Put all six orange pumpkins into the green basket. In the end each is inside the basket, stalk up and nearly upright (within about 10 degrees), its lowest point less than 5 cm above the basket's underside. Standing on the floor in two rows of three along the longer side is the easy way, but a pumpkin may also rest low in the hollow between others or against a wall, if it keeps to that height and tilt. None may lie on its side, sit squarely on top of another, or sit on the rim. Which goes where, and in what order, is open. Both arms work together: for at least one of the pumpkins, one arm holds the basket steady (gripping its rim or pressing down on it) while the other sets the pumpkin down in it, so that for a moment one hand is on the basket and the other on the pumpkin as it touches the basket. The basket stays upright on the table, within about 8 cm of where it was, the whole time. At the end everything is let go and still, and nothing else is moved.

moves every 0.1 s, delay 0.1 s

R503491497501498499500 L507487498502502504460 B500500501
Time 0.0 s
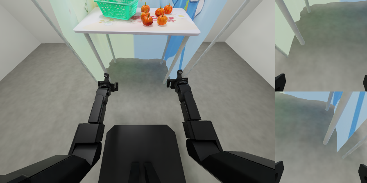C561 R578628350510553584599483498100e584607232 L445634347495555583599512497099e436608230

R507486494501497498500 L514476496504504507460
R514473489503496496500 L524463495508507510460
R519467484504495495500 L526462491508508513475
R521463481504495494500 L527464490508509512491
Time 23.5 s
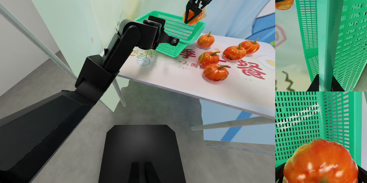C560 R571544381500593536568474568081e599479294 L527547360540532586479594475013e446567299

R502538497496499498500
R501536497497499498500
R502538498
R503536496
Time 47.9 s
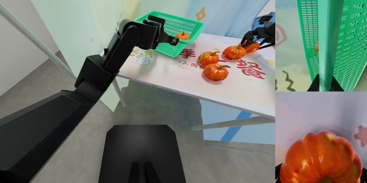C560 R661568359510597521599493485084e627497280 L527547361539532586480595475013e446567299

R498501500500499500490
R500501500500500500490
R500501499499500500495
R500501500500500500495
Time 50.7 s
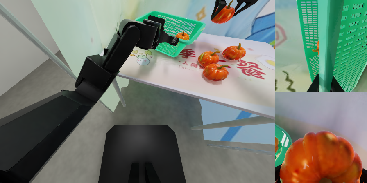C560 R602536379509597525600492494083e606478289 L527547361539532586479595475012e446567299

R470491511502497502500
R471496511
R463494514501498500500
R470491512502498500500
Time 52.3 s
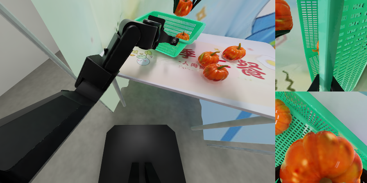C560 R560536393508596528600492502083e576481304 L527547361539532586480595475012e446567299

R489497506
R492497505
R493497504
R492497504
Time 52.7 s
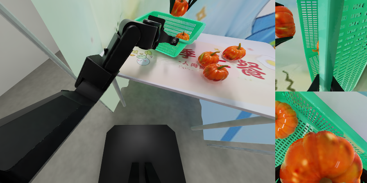C560 R556537394508596528600491502083e573482305 L527547361539532586480595475012e446567299

R491497504
R492497504e498504502
R495497502e501503501
R497497502
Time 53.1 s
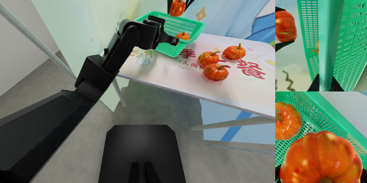C560 R554537395507596528600492503083e571483306 L527547361539532586480595475012e446567299

R500495501
R500495501
R500495501
R500495501
R500495501
R501496501
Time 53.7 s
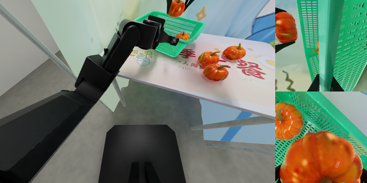C560 R553537395507596528600492503083e571484306 L527547361539532586480595475012e446567299

R501497501
hold
hold
hold
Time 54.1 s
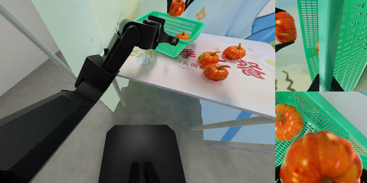C560 R553537395506596528600493502083e571485307 L527547361539532586480595475012e446567299

hold
R499515500499498500500
R498530500498497500500
R499542498497497500500
R500547497496497500500
R501537496496498500500
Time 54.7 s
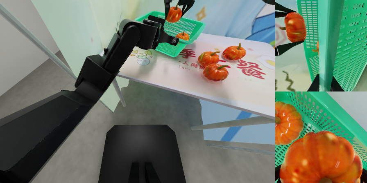C560 R553548396505596527600493505083e571489308 L527547361539532586480595475012e446567299

R502535496497498500500
R502537498497498500500
R503536496497499499500
R503531497
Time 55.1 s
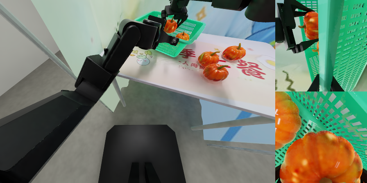C560 R552561396504597524599494508083e571495310 L527547361539532586480595475012e446567299

R502521498
R503520498
R502515497
R502511496
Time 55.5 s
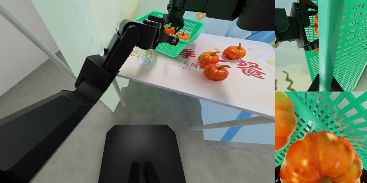C560 R552566396504597525599494508083e571499311 L527547361539532586480595475012e446567299

R502507498499499499514
R503506498499500499508
R503506497
R502504498
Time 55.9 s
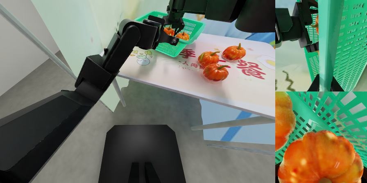C560 R552567395504597524600494508091e571500311 L527547361539532586480595475012e446567299

R503502499
R503502500
R502502499
R501487500
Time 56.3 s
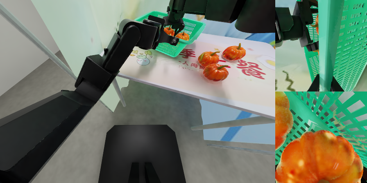C560 R553568395504597524600494508091e572499311 L527547361539532586480595475012e446567299

R499472501
R498461502
R498451504504500501500
R497459504503499501500
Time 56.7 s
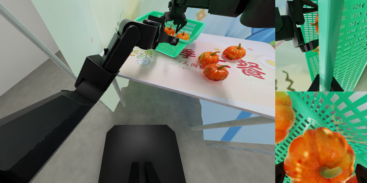C560 R553558395505597524600493507091e572495310 L527547361539532586480595475012e446567299

R499464497501499501509 L500500500500500500528
R500462494501500501509 L500500500500500500528
R501463494501500501506 L500500500500500500517
R504469485500500501500
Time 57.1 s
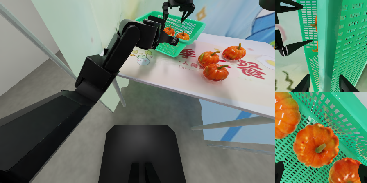C560 R555545394505597524599493507099e576488307 L527547360539532586479594475039e446567299

R506479473
R507481467497497501500
R501485477498497500500
R501488477498498500500 L499498497
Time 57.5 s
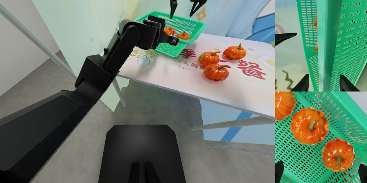C560 R560538384505597522600494506099e585480301 L527547360539532586479594475039e446567299

R504490469497498500500 L497497494
R511487465497498500500 L497495492
R506488476 L498494493
R503493475498498500500 L496495490
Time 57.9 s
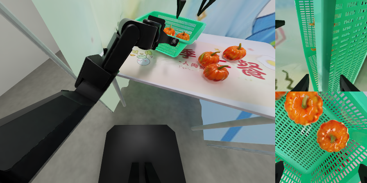C560 R564535374505598519600494506099e594475295 L526546359539532586478594475039e446568298

R505496468497499500500 L493495486
R511493463497499500500 L493493484501499498500
R507493475 L495493489
R504497475498498500500 L495495488502500498500e494505496
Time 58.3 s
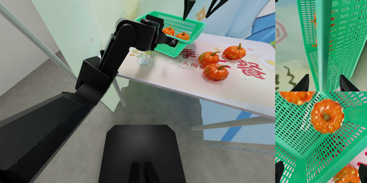C560 R569534363505599515600494506099e602472288 L523545355537532587478594474039e446570297

R506499468497499500500 L491494486502500498500e492506495
R511498462496499500500 L489495483503500498500
R507497475 L489498490
R505500475498498500500 L487498491
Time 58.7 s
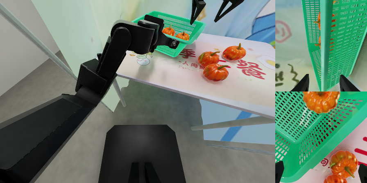C560 R573535352506599511600494506099e609471282 L522543349538529588480595477039e444572295

R507503469497499499500 L485496489502498499500
R512503463497499500500e518493476 L481496488503497498500
R507502475 L487500490
R507502476498498499500 L487498491502499499500
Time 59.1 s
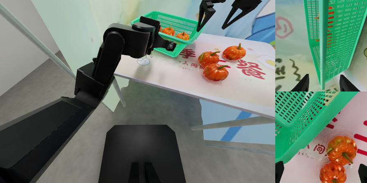C560 R577537341506600507600494506099e616470275 L518542346537527589482596478039e442574293

R508506471497499499500 L484497490503499499500
R512508465 L480498488503499498500
R506505476498499500500 L485500492
R505506476498498500500 L486498492502498499500
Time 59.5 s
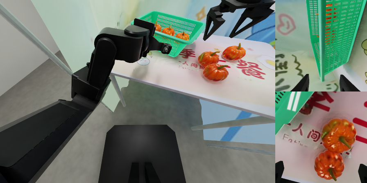C560 R582541330506600503600494506099e621471269 L513542342537524590483597481039e439576290

R507509474498499499500 L484498491
R510511470497499499500 L482499490502499499500
R508508477 L484500493
R504505482499499500500 L487499494502498499500
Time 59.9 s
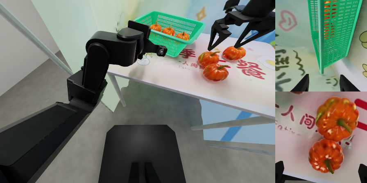C560 R585546321507600499600493507099e626473264 L508541339535522591483597483039e436578288

R503504485e504496490 L490499494
R504505486499499500500e502496491 L489500495
R503503488 L490499497e489500496
R502502491 L492499498e489499496
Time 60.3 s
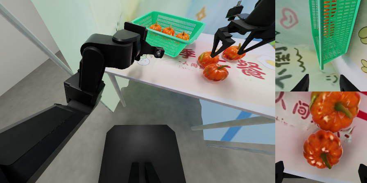C560 R588548316507600497600493506099e628473261 L506541338535521591485597483039e434578287

R501501492499499500500 L492500498502499500500
R501500493 L495499497
R501501494 L495501496
R501501493 L496503495
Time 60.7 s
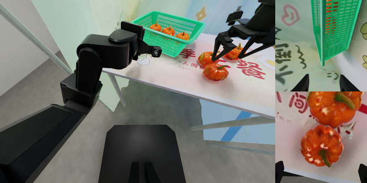C560 R588550313507600495600493507099e629474260 L504540338534519592485598485039e431578286

R501500495 L496502496
R500498498 L496502497
R499496499 L497502498
R499496500 L497502498
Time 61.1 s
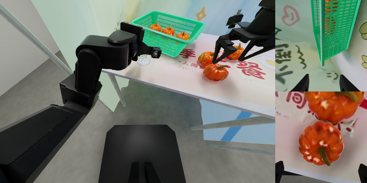C560 R589551312507600495600494507099e630475259 L504540337534519592485598485039e431578286

R499496500 L497502498
R499498500 L497502498
L498501498
hold
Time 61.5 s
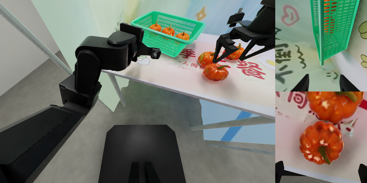C560 R589550312507600496600493507099e630474258 L504541337534519592485598485039e431578285

hold
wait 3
R500513500
R501526500499500499500
R502533496497500499500
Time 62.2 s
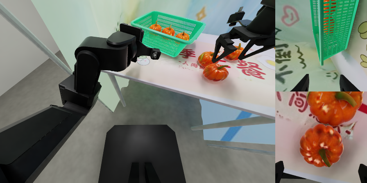C560 R589553313507600499599493507099e630475260 L504541336535519592485598485039e430578285

R503532495496500499500
R502525496
R502523497
R502522497
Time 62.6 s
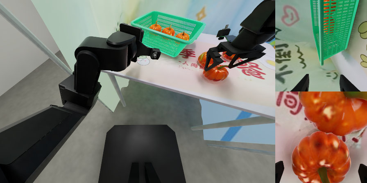C560 R589563312508600497599492508099e630479264 L504541337535519592485598485039e430578285

R503521496e505516506
R502514496e505513503
R499507497
R498501500500500501495
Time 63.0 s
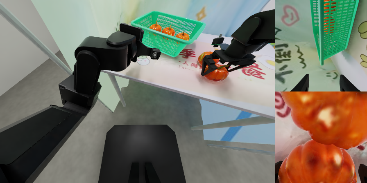C560 R590568312509600496599492507099e631483265 L503541337535519592485598485039e430578285

R499501499500500501495
R499502499500500501490
R499502499500500501490
R499502499499500500490
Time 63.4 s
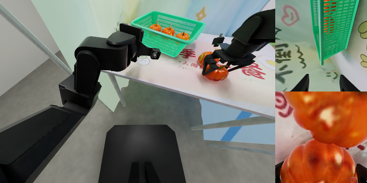C560 R590568312508600496599492507086e631483265 L503541337535519592485598485039e430578285

R500501499499500500490
R500501500500500500490
R500501500500500500490
R500501499499500500495
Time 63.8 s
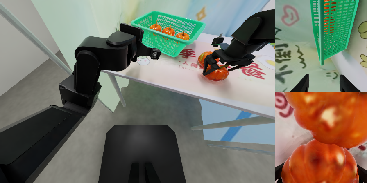C560 R590568312508600496599492508083e631483265 L503541337535519592485598485039e430578285

R500501499499500500495
R500490500500500500495
R500479500500500500505
R496463508
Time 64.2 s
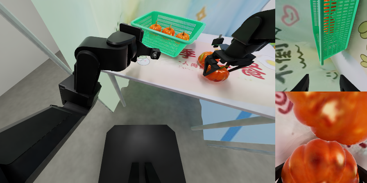C560 R590566310508599493599492507083e631482265 L503541337535519592485598485039e430578285

R493452516504501501500
R485451529505501501500
R481453539506501500500
R478457546505501499500
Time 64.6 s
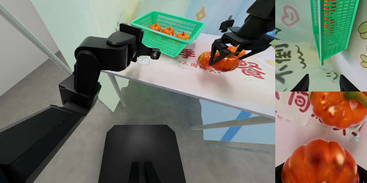C560 R585551316507600494599493508083e627475265 L503541337535519592485598485039e430578285

R476461548505501500500
R478469546505502500500
R481476540503502501500
R483483535
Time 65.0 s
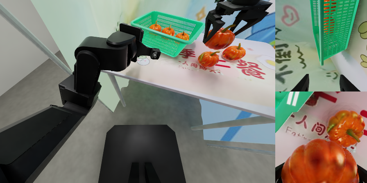C560 R576540331507600498599493508083e616469274 L503541337535519592485598485039e430578285

R482484536502503500500
R480484537503502500500
R479485537
R481488536
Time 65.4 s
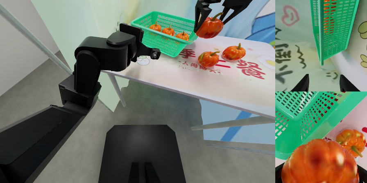C560 R569536344507600498600493507083e606468282 L503541337535519592485598485039e430578285

R481491536502502501500
R482492532502502501500
R487492525
R489494520
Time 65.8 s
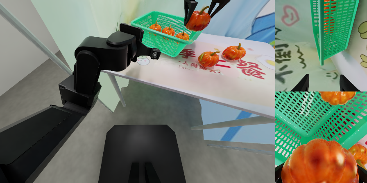C560 R562535354507600498600493506083e597469289 L503541337535519592485598485039e430578285

R490497518
R490499516
R491498513
R493496511
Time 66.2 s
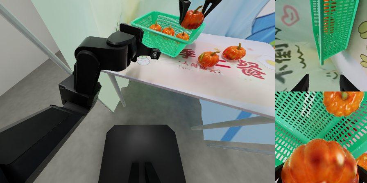C560 R560537359507600499600493505083e592471293 L503541337535519592485598485039e430578285

R493496511
R493496510
R492496510
R493496510
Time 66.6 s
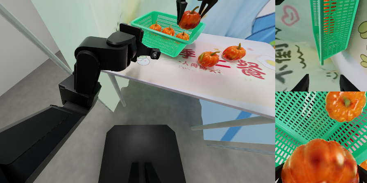C560 R558538361507600498600493505083e590472294 L503541337535519592485598485039e430578285

R494495508
R496494505
R496494504
R496494504
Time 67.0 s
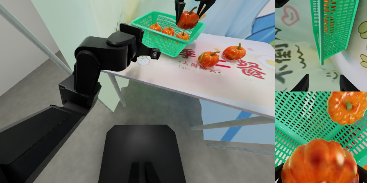C560 R558538362506600499600494505083e589472295 L503541337535519592485598485039e430578285

R497494503
R499496502
R500498501
hold
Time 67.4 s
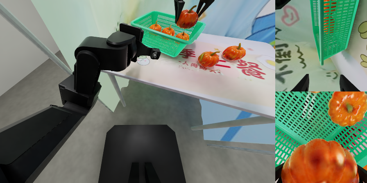C560 R557538363506600499600494505083e587473296 L503541337535519592485598485039e430578285

hold
R500513500496502498500
R500527499493503496500
R501540499491503494500
R504546498490503494500
R505535499492503495500
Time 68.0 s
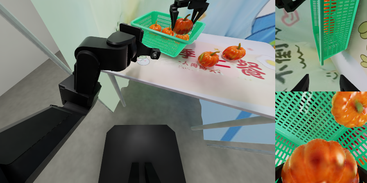C560 R556549363511599489599489504083e583477300 L503541337535519592485598485039e430578285

R505529500494502496500
R505530501496502497500
R505531500497502497500
R505528498
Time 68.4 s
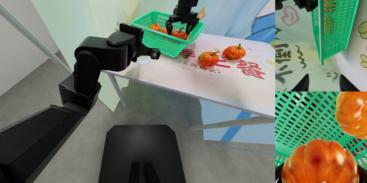C560 R556560363514597482599486502083e580484304 L503541337535519592485598485039e430578285

R504521499
R504519499
R504513499500500499514
R504507498499500499508
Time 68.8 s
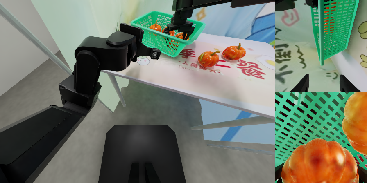C560 R556566363514597482599486502087e579487306 L503541337535519592485598485039e430578285

R504503499
R504503499
R504502499
R504503499
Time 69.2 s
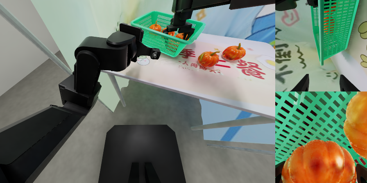C560 R556566363515597482599486502091e579488306 L503541337535519592485598485039e430578285

R503503499
R501490499
R499478500
R499464502505500502500
R499451505511500504500
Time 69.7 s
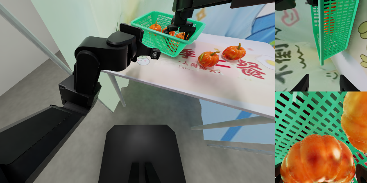C560 R557561363515597482599485501091e581485304 L503541337535519592485598485039e430578285

R501448499511500507509
R504453494510499508509
R513468485507498508506
R520478478506497508500
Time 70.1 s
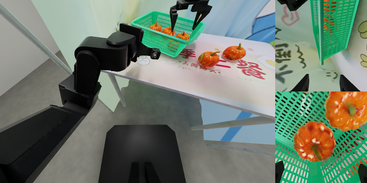C560 R560543363507600498600493500099e590476296 L503541337535519592485598485039e430578285

R523486475504497507500
R523491473503497507500
R522494473504496507500e547506471
R523495472503496507500e546510470
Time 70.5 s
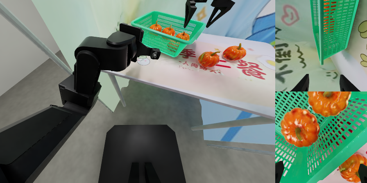C560 R571540354499600504600501501099e607474286 L503541337535519592485598485039e430578285

R523500473502497507500
R523503474502496506500
R522502475503496505500
R524505476502498505500
